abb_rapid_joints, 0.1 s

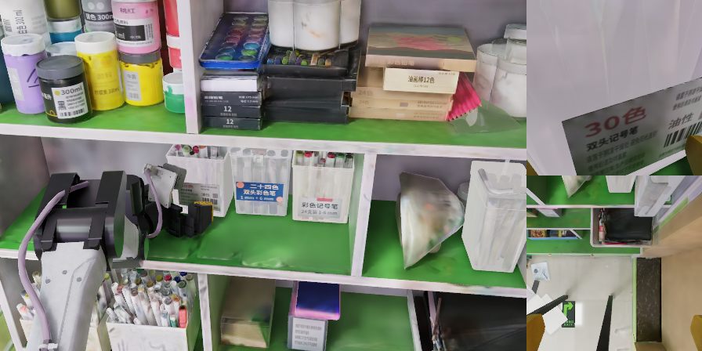R joints -13 77 97 -83 -5 -12, 277 -286 364, 47 -1 -88, 1 -100 1, 94. L joints 12 167 109 47 38 6, 669 276 33, 88 -45 -14, -45 -89 0, 88. Camera -213 21 624, 86 10 -51, 12 -99 0
T_ROB_R: MoveAbsJ [-12.7,76.8,96.6,-82.5,-5.3,-11.8], vmax, fine, tool0;
T_ROB_R: g_MoveTo 94.0;
T_ROB_L: MoveAbsJ [11.8,166.7,109.4,47.3,38.3,5.6], vmax, fine, tool0;
T_ROB_L: g_MoveTo 88.4;

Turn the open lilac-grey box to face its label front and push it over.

T_ROB_L: MoveAbsJ [10.6,164.9,108.3,48.0,36.1,4.3], vmax, fine, tool0;
T_ROB_L: g_MoveTo 87.3;
